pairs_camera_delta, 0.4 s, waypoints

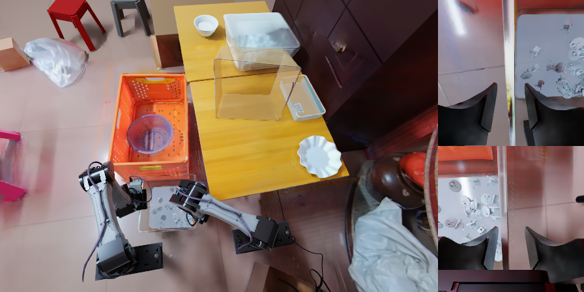R -120 305 1201, -12 -26 96, 99 1 12, 46. L -419 309 1172, -1 -1 100, 100 -5 1, 47. Camera 844, 8 -42 -90

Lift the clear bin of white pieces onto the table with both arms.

R: position x=-12 y=-4 z=+9 rotation rx=-0.7 ry=-2.7 rz=-0.9 grip=-14 | L: position x=+5 y=+10 z=+11 rotation rx=-2.6 ry=-0.5 rz=-1.9 grip=-14
